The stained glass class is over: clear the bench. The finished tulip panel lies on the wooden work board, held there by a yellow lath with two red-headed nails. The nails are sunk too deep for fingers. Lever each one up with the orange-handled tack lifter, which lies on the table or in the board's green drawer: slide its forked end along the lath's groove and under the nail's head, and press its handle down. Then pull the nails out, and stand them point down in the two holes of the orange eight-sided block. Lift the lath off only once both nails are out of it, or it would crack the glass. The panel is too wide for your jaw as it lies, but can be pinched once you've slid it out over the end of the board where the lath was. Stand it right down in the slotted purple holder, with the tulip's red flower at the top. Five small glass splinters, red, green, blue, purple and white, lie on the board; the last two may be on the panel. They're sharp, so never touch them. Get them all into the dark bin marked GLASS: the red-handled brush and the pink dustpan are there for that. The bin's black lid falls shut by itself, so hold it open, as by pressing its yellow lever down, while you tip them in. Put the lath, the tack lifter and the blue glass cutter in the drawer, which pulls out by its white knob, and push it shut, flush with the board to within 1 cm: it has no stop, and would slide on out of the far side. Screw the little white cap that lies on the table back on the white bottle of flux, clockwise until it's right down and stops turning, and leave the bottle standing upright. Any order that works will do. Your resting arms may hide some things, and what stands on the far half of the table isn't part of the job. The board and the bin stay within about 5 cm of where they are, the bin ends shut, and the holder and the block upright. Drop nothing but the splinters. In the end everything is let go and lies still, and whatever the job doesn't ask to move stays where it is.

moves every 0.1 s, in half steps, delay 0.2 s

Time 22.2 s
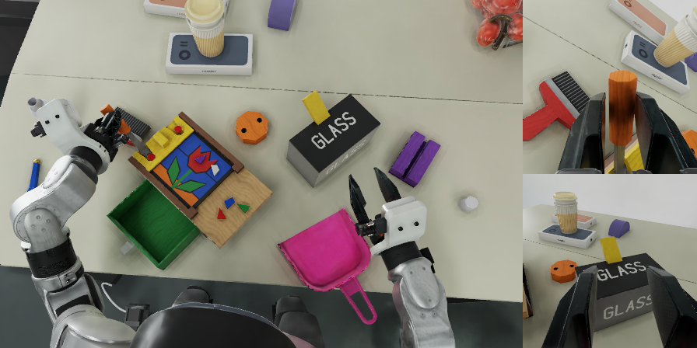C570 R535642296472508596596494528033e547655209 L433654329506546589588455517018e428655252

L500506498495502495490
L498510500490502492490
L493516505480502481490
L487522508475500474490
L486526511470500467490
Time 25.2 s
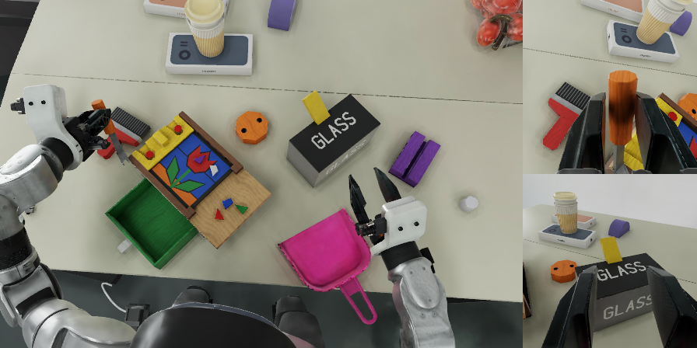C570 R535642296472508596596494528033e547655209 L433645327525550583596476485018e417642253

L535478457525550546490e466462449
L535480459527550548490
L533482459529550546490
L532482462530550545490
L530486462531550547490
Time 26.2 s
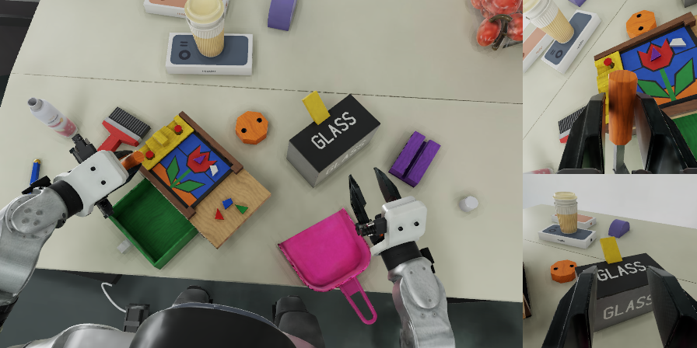C570 R535642296472508596596494528033e547655209 L451646304553554566544549425018e408631232

L527530457527550550490
L527536457527550548490
L527546457527550548490
L527552457525550548490
L524554461524546544490
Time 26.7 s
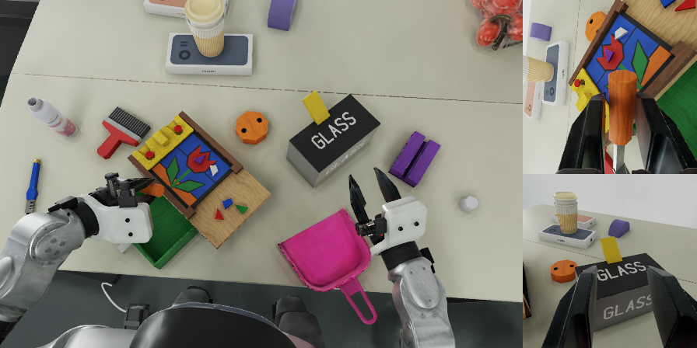C570 R535642296472508596596494528033e547655209 L458654293556562555493570429018e407628228

L520554464521542539490
L513542473515530528490
L509528482509520519490
L503514491506508509490
L500506498503502504490
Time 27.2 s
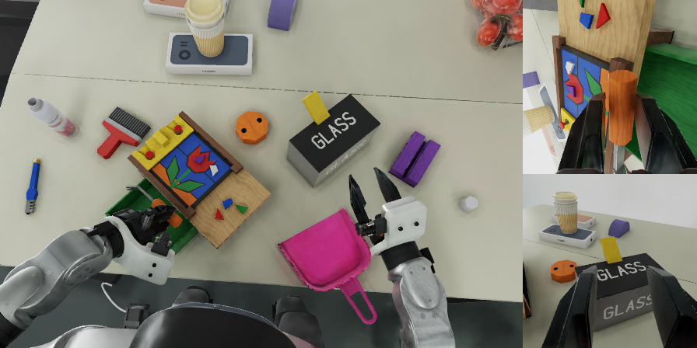C570 R535642296472508596596494528033e547655209 L463664286553569548457572445018e407625229

hold
L496500503
L497498505
L497498505
L497498505
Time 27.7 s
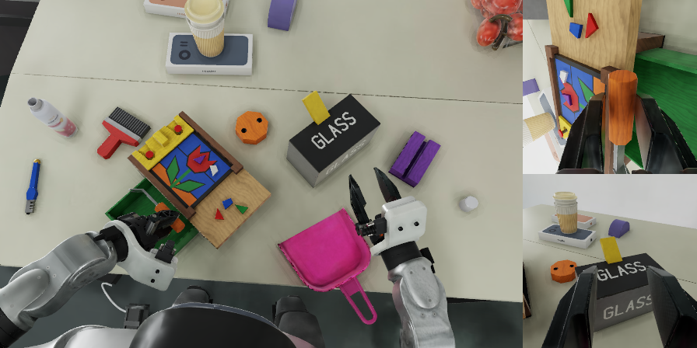C570 R535642296472508596596494528033e547655209 L464665285553570547453571447018e407624229

L496500503
hold
hold
hold
hold
hold
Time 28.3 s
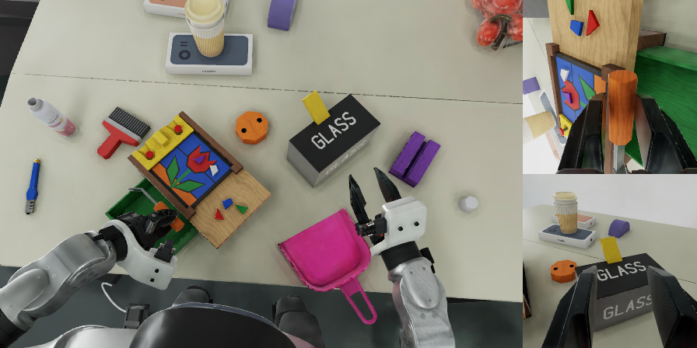C570 R535642296472508596596494528033e547655209 L463665285553570548454571447018e407624229

L498508498502500502490
L496518499
L495538497
L495546497
L497538496
L499534494
L503530495
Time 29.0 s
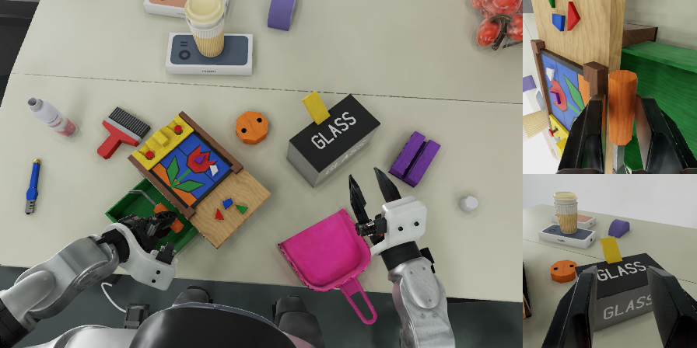C570 R535642296472508596596494528033e547655209 L462671286551570550453572448018e407626229

L503528495
L501524496e505524495
L501520496e505522493
L503518495
L503520493
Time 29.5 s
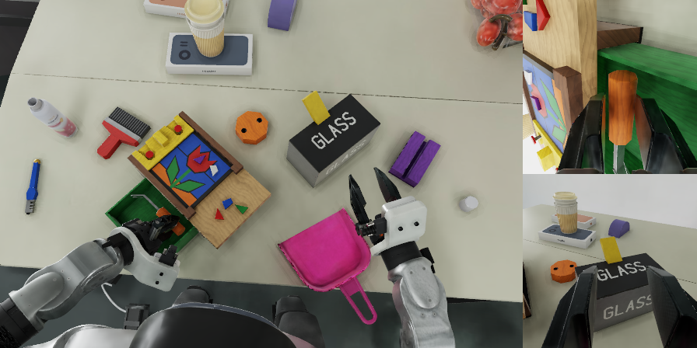C570 R535642296472508596596494528033e547655209 L462676286552569550454572448018e407629229

L503520495
L503514495
L503508495
L505502495
L505500495
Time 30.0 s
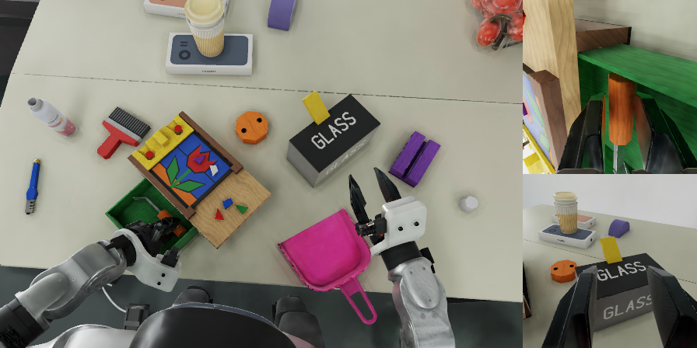C570 R535642296472508596596494528033e547655209 L462679286551570550453571448018e408631229

L506500497
L506500497
L506500497
L504500497
hold
hold
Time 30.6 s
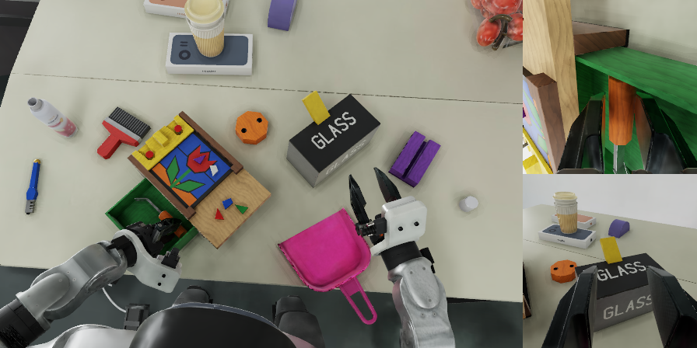C570 R535642296472508596596494528033e547655209 L462680285552570549453571448018e408631229

hold
hold
L500500500500500502514
L500500500500500502510
L500500500500498500507
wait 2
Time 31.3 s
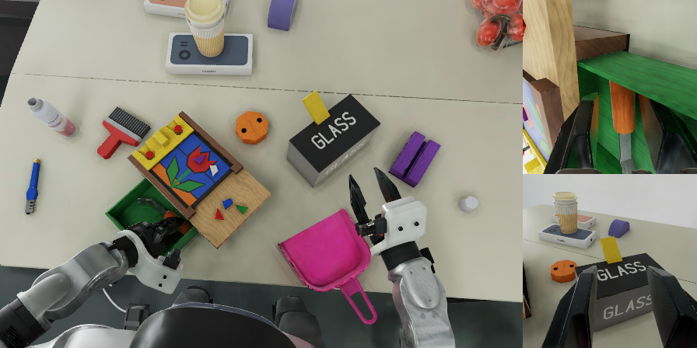C570 R535642296472508596596494528033e547655209 L463680285552570549453571448027e408631229

hold
L497490496
L495476493
L491452494
L491434494
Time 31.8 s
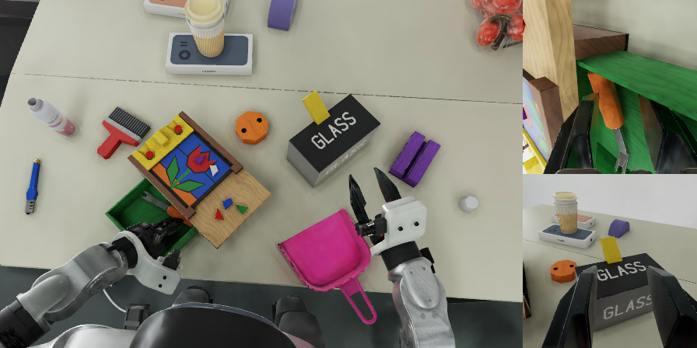C570 R535642296472508596596494528033e547655209 L462679284551570549453571448027e408631228

L491430504493494493500
L492434514486488488500
L492448526472478483500
L491462528462470478500
L487476539455462476500
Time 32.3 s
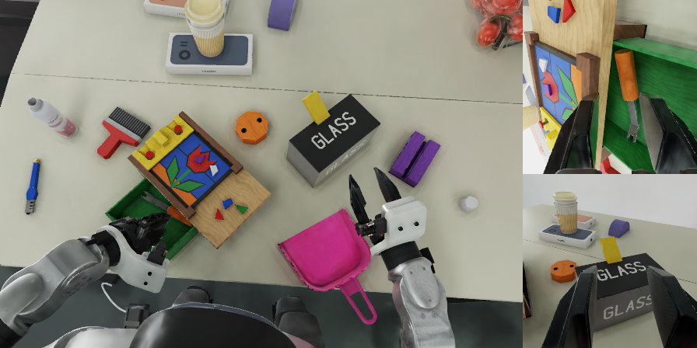C570 R535642296472508596596494528033e547655209 L459666284551573546459567438027e407623228

L481484544451458474500
L480488546449458475500
L478490547446456473500
L478490547449458475500
L478490547453462476500
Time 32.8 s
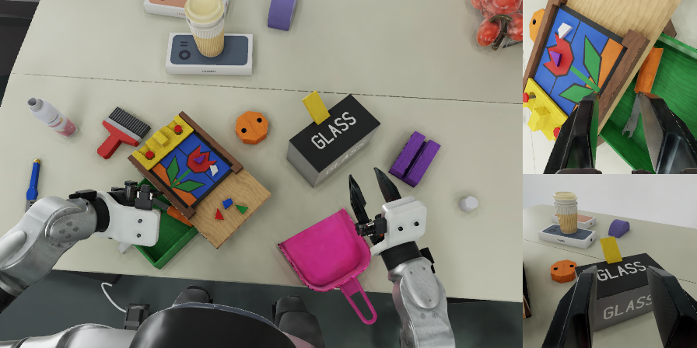C570 R535642296472508596596494528033e547655209 L458662293554577535486549414027e406620237

L477490543462468480500
L476494539467470484500
L477496541469472487500e508522535
L476494545469474487500e511532541
L471494552472476489500
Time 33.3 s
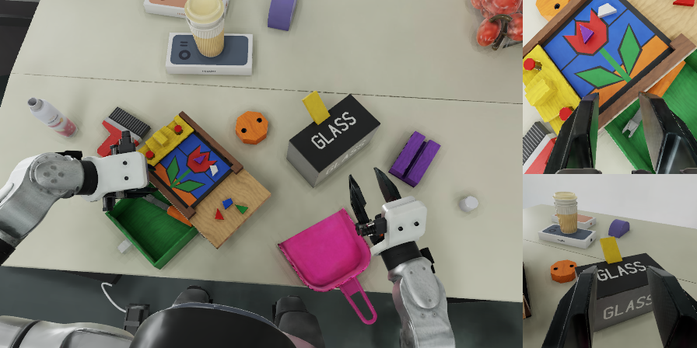C570 R535642296472508596596494528033e547655209 L455659303560576524513521403027e409618249

L464492557472476491500
L467492553481480495500
L469494542487484498500
L478496524494492501500
L487492517
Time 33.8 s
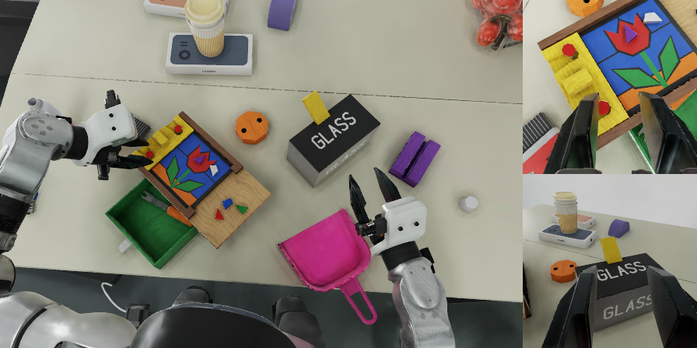C570 R535642296472508596596494528033e547655209 L451657314563575518527501404027e413623258

L492490510
L496486509
L498486511506498499500
L496486511506498499500
L496486509
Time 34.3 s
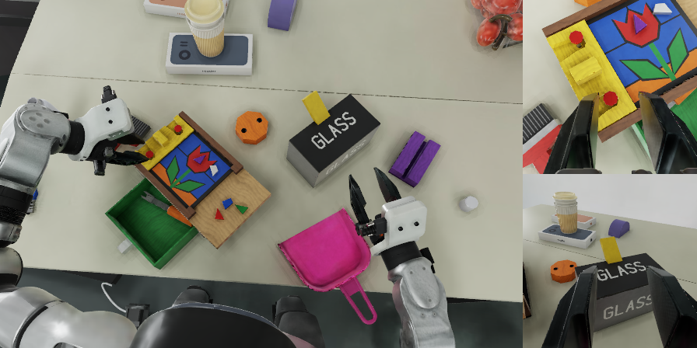C570 R535642296472508596596494528033e547655209 L450658314562576517528499404027e414624260

L497490507
L501494504
hold
hold
hold
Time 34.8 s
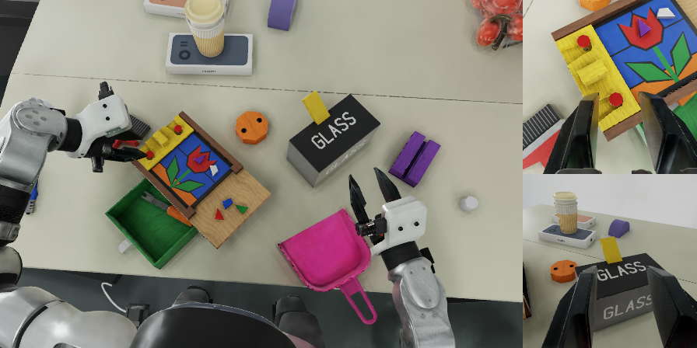C570 R535642296472508596596494528033e547655209 L449657315562576519528501404027e414624260

hold
L500510500
L502520500
L502536502
L502544502498498498500
L500544502
L500538500
L500524498
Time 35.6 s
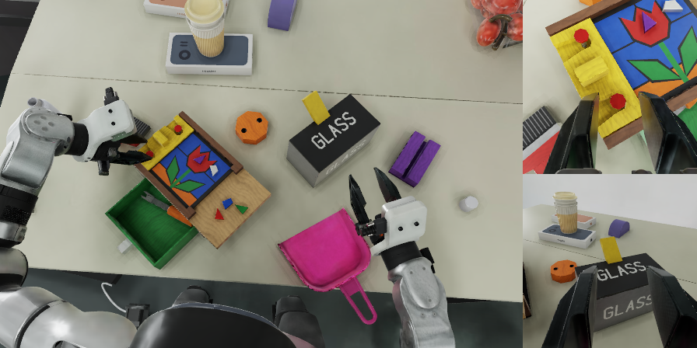C570 R535642296472508596596494528033e547655209 L450662316563575520529501404027e414626260

L500514498
L500508498500500502473
L500506498500500502473
L501506496500502500487
L499504496
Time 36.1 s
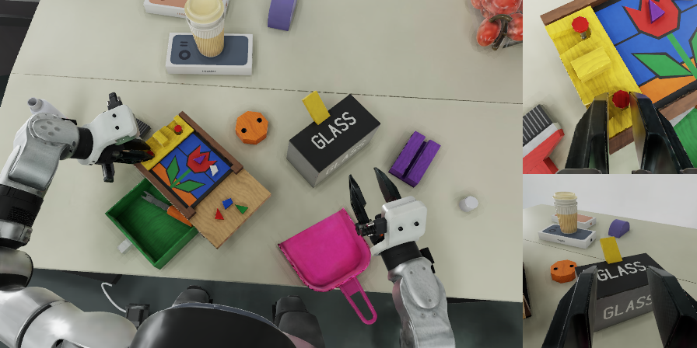C570 R535642296472508596596494528033e547655209 L450665316563575520529501404007e415628260

L499504496
L498504498
L500496498
L500488498
L500482498
L502476500
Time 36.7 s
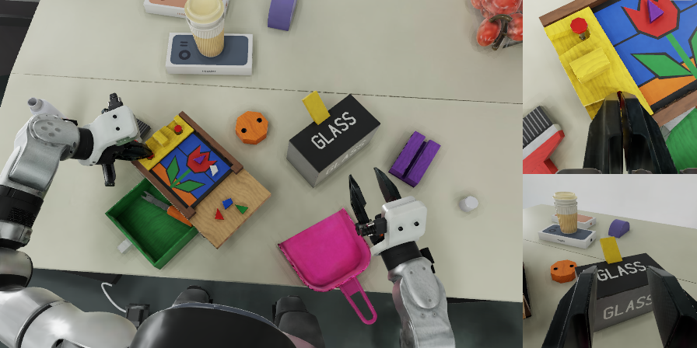C570 R535642296472508596596494528033e547655209 L450665316562575520529501404000e414628260

L504480501
L505484503
L505490503
L505490503
L503492504
